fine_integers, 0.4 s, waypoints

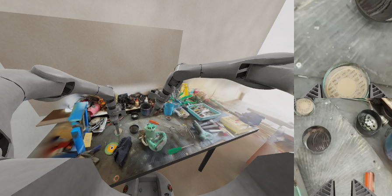R 337 -27 199, 26 34 -90, 93 -34 14, 23. L 328 273 31, 1 -2 -100, -92 -39 0, 66. Base. Camera -228 27 631, 89 -2 -45, -2 -100 1
33735,-2709,19890,-23920,-17224,-6335,2330,32829,27331,3087,26079,-17335,323,6588,0,0,0

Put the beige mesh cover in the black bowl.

33730,-2695,19896,-23928,-17212,-6324,2432,32847,27286,2136,26083,-17335,327,6532,-7,-2,1
